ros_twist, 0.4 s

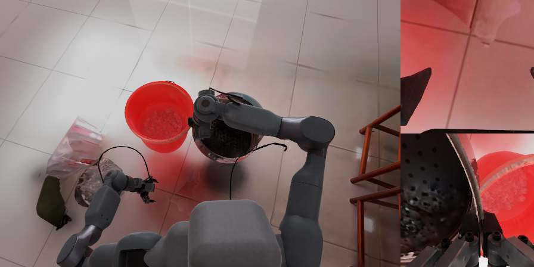R 522 67 466, 22 17 -96, -4 99 16, 3. L 294 294 101, -5 -53 -85, -100 9 0, 101. Camera 43 53 1464, 41 -1 -91, -3 -100 0

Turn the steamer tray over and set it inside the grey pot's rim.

right_twist: {linear: {x: 0.080, y: -0.052, z: -0.060}, angular: {x: -0.14, y: -0.01, z: 0.08}}
right_gripper: {position: 0.000}
left_twist: {linear: {x: 0.000, y: 0.000, z: 0.000}, angular: {x: 0.00, y: 0.00, z: 0.00}}
left_gripper: {position: 0.101}
